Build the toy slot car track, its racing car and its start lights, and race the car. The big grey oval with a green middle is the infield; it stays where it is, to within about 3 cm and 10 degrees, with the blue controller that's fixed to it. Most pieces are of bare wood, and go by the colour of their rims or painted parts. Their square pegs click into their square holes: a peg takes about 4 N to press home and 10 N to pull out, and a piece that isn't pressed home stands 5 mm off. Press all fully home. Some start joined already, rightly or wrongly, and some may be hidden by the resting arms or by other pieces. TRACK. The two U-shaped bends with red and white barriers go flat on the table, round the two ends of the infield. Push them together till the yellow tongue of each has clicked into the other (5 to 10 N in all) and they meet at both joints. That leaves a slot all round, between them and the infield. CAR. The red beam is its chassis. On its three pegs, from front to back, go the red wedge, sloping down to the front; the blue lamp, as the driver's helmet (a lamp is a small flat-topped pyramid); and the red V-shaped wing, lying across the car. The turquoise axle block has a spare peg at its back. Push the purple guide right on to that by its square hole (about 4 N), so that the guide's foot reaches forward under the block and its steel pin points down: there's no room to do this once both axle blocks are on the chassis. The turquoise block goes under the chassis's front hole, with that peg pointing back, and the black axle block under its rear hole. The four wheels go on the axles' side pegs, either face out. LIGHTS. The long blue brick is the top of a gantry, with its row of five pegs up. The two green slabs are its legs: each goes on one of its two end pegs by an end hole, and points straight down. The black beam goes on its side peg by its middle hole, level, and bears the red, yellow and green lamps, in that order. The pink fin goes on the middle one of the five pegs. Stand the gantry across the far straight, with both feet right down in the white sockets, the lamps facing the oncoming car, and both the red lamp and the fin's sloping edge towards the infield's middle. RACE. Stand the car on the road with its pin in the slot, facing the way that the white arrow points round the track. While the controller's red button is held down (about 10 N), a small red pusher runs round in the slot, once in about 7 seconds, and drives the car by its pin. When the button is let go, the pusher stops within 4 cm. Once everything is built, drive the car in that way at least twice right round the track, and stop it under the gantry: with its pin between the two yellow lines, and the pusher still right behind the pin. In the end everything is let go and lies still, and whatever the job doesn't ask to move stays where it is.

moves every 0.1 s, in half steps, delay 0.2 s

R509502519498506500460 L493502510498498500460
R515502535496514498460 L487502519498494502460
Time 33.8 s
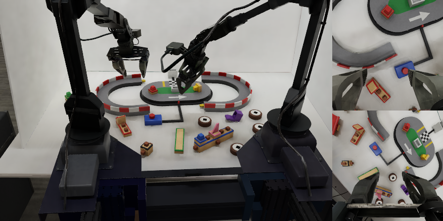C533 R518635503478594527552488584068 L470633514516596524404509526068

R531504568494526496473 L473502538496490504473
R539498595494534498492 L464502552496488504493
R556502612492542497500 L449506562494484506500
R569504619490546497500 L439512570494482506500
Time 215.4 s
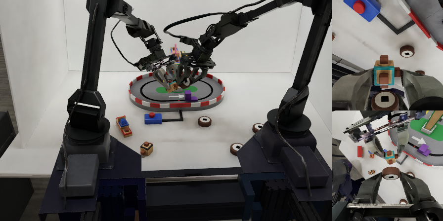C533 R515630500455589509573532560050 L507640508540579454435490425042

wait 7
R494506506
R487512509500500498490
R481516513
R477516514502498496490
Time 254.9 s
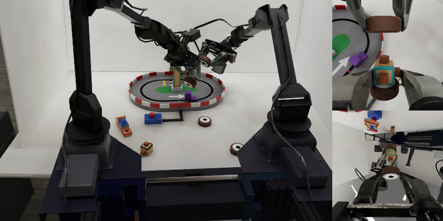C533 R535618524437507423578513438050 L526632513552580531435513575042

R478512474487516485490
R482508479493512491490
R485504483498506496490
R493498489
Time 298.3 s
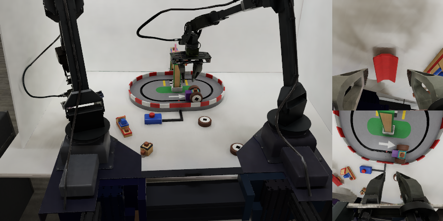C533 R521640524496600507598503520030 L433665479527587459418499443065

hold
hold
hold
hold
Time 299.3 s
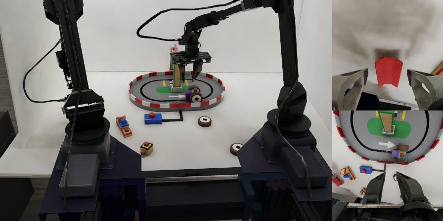C533 R521640524496600507598503520030 L433670476526587459418497442065

L504502502
L504502500
L504500500
L504500500
L504502502502502498460
L502502500500502498460
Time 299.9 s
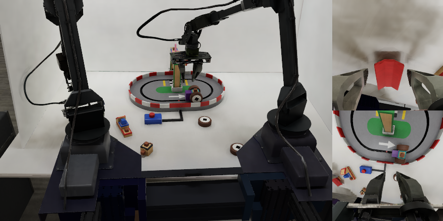C533 R521639524496600507598503520030 L433671476527587459419498442065

L502500500500500500460
L500500500500500500460
L500500500500500500460
L502500498500500500460
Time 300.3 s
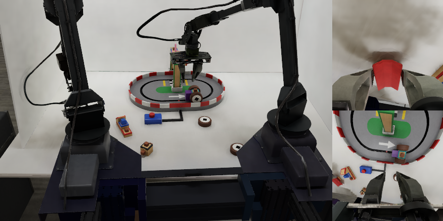C533 R521639524496600507598503520030 L434671476527587459418498442043

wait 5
L500482500
L498464502
L518442507504482500490
L537432509508468501490
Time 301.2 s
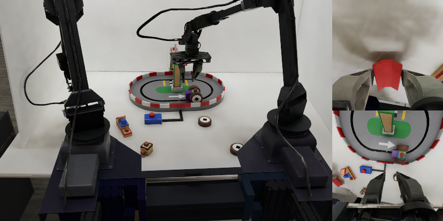C533 R521639524496600507598503520030 L434670475527587459418498443043

L565436517510442501490
L583444520512424499490
L583456522510412499490
L574462523510408499490
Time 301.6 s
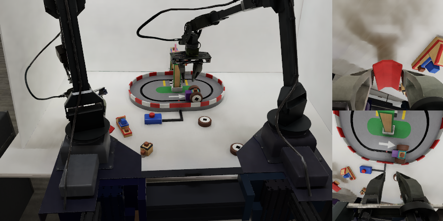C533 R521639524496600507598503520030 L443660477536588469435500424043

L561474518506408498490
L549480518502408498490
L533492510498412496490
L524500506498418496490
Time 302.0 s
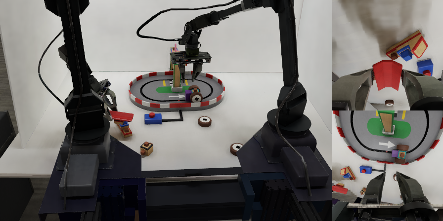C533 R521639524496600507598503520030 L456654481546589496485503401043

L512514503496430496490
L508522501496440496490
L502532498496462498490
L500536500496480500490
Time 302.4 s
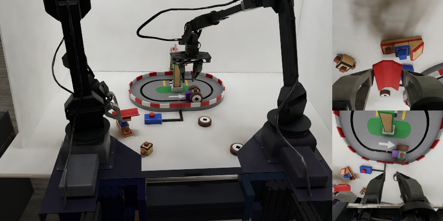C533 R521639524496600507598503520030 L460654482545588517532502405043

L498532500498492500490
L500528500
L498518498
L498510500
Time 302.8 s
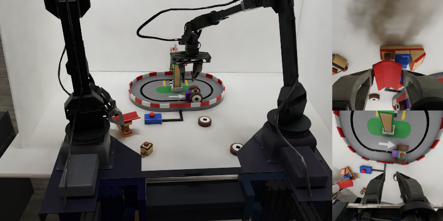C533 R521639524496600507598503520030 L460659483543588522543501410043

L500504500
L500504498
hold
hold
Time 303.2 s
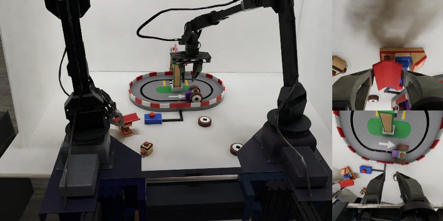C533 R521639524496600507598503520030 L460660483543588522544501410043

hold
hold
hold
hold
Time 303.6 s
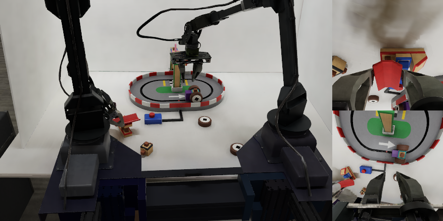C533 R521639524496600507598503520030 L460661482543588521544500410043

L498504498498502498490
L496506496
L496508498
L496510502
L498508502
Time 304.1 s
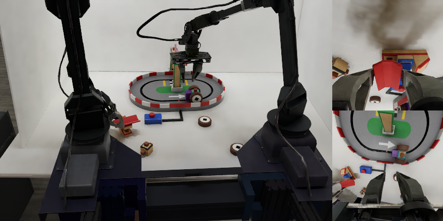C533 R521639524496600507598503520030 L460662482544588520543499410043

L496506504
L496504502
L498502502
L498500504
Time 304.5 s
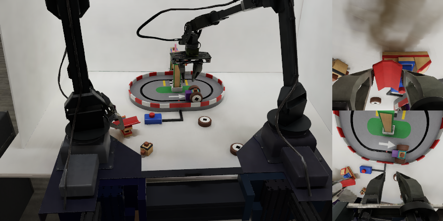C533 R521639524496600507598503520030 L460663481544587520542499409043

hold
hold
L496498502
L498500504
L498500502
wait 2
L498500502
L498504504
L498506504
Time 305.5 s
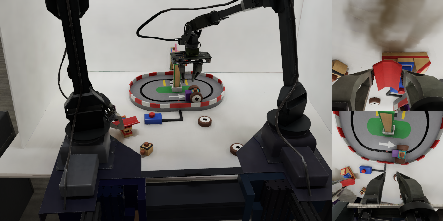C533 R521639524496600507598503520030 L460663482544587520543499410043

L498508506
L498508504
L498506502
L500504500
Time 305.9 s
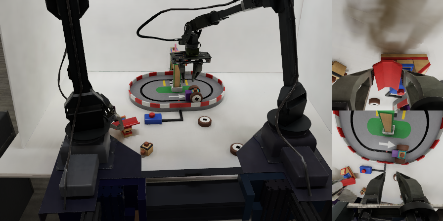C533 R521639524496600507598503520030 L460665482544587520543499410043

hold
L500502500
L500506500
L500504500
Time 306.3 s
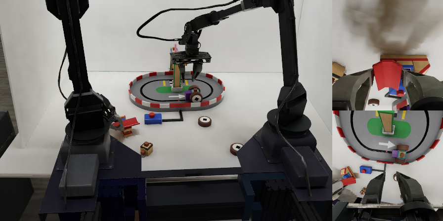C533 R521639524496600507598503520030 L460665482544587520543499410043

hold
hold
hold
hold
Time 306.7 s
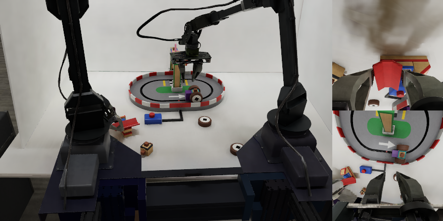C533 R521639524496600507598503520030 L460666482544587520543499410043

hold
L500500500500500500519
L500500500500500500519
L500500500500500500516
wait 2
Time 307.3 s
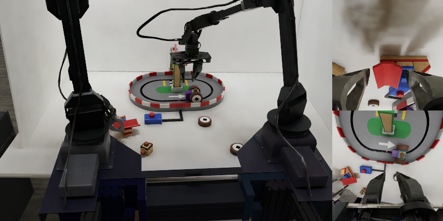C533 R521639524496600507598503520030 L460666482544587520543499410060

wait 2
L494488498
L488478495
L480464493
L477458490
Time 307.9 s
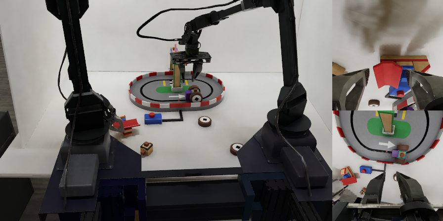C533 R521639524496600507598503520030 L459665482544588520543499410060

L495460482496522506460
L514468471489544509460
L526482472488566521460
L528494474488578531472
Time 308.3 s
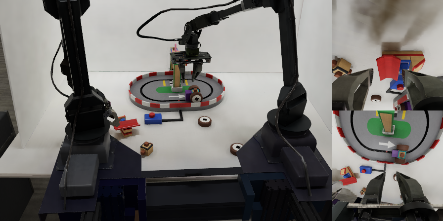C533 R521639524496600507598503520030 L458657479544589514535497406028

L519504491495580540486
L512506507501578544500
L508508531511568545500
L509508545517560541500
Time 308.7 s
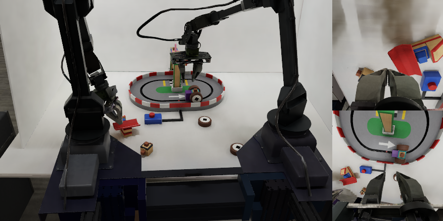C533 R521639524496600507598503520030 L462658474529596493496494400000

L510514551520548534500
L512522549518538525500
L508526533513524515500
L505526520508512507500
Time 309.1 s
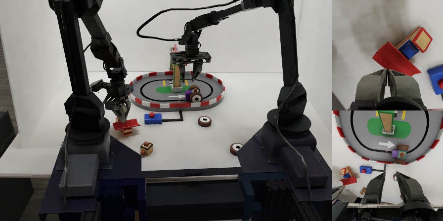C533 R521639524496600507598503520030 L463660480503600495464496407000

L501518510
L502508506
L502500504
L502500504
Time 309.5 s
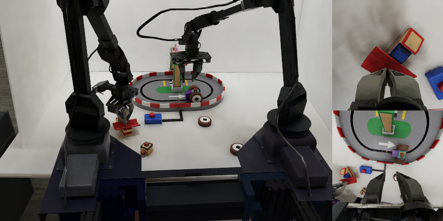C533 R521639524496600507598503520030 L463664483498600499457498410000

L502500504
L502498504
L502498504
L502498502
hold
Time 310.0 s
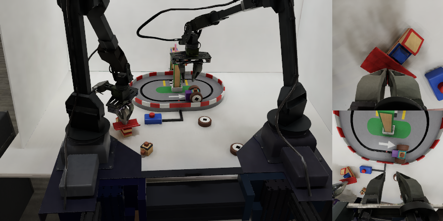C533 R521639524496600507598503520030 L463665483498600499458498409000

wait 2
L500504500
L498510498498502498500
L498512498
L498514496
L496516498
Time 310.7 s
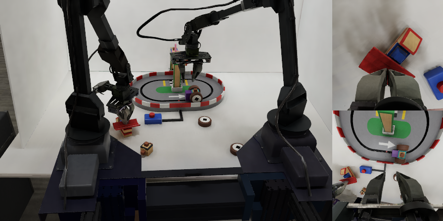C533 R521639524496600507598503520030 L464665483499600499456499410000

L496516496
L495516492
L493516487
L493514487
